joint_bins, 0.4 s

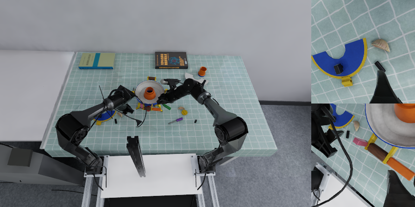R joints 23 89 -69 38 57 -15, 281 -52 210, 11 60 -79, 42 -75 -51, 24. L joints -40 91 -63 22 66 -21, 280 176 130, 22 23 -95, -42 -85 -31, 40. Camera -194 -8 968, 52 -2 -85, -1 -100 2

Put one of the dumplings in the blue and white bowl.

128 128 128 128 128 128 64 142 133 126 112 127 93 104
